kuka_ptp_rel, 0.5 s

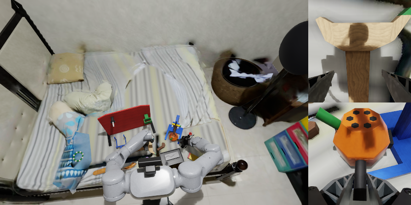R joints -46 -39 -16 -54 63 -18 23, 395 -285 36, 43 50 -75, 76 -65 0, 16. L joints 54 -76 -23 -68 39 53 -72, 367 56 67, 0 9 -100, -100 -7 -1, 67. Camera -106 -20 1524, 55 -4 -84, -10 -99 -2

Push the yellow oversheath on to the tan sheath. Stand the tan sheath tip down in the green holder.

R: PTP_REL {A1 -0.03, A2 0.03, A3 0.07, A4 -0.23, A5 -0.03, A6 0.20, A7 -0.44}
R: GRIP(28.8)
L: PTP_REL {A1 -0.03, A2 -0.01, A3 0.04, A4 0.01, A5 0.06, A6 0.05, A7 -0.02}
L: GRIP(67.8)
